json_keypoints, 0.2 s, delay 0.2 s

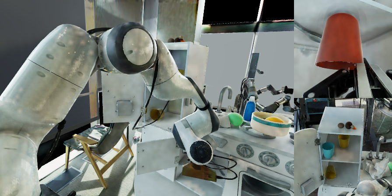R 651 -268 -182, 82 15 -55, -21 98 -5, 7. Camera -79 -351 282, 86 45 -24, 48 -88 4
{"arm": {"points": [551.9, -286.1, -116.1, 653.7, -281.7, -180.9, 648.0, -254.9, -182.2]}}

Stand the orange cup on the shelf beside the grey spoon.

{"arm": {"points": [551.8, -286.3, -114.8, 652.7, -278.1, -180.0, 648.5, -258.5, -181.0]}}
